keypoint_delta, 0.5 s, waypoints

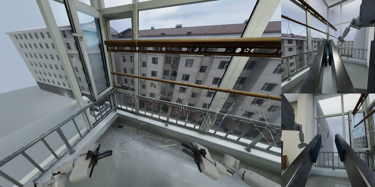R 255 518 307, -85 -49 18, 20 2 98, 28. L -166 512 273, 94 -34 10, 11 1 -99, 2. Base. Camera 509, 0 47 88, 100 0 0

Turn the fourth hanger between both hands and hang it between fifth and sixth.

R499510462523514613563512584 L615480513477500599463500585 B500500500
